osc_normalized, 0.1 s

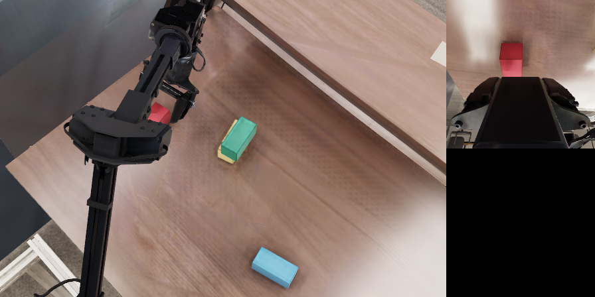R 292 215 61, -54 -13 -83, 24 -97 0, 51. Camera 52 -195 829, 30 34 -89, 74 -67 0

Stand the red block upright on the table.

[0.000, 0.012, -0.006, 0.000, 0.000, 0.000, -1.00]
